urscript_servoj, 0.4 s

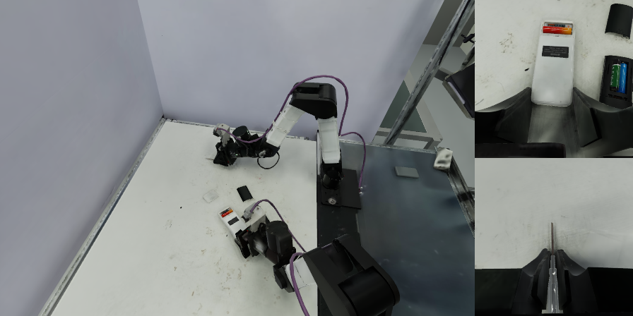R joints -2 109 40 43 9 7, 451 -339 19, 88 -18 -44, -22 -97 -6, 8. L joints -55 111 36 51 -15 -7, 285 -33 19, 72 -58 -39, -62 -78 1, 55. Camera 234 381 826, 12 -67 -73, -98 -19 1
servoj([-0.0423, 1.9034, 0.6918, 0.7450, 0.1603, 0.1298]) # right
rq_move(231) # right
servoj([-0.9662, 1.9329, 0.6302, 0.8875, -0.2649, -0.1299]) # left
rq_move(100) # left

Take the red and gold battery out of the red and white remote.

servoj([-0.0374, 1.8854, 0.6880, 0.7331, 0.1711, 0.1376]) # right
rq_move(153) # right
servoj([-0.9694, 1.9503, 0.6158, 0.8218, -0.2490, -0.1248]) # left
rq_move(197) # left
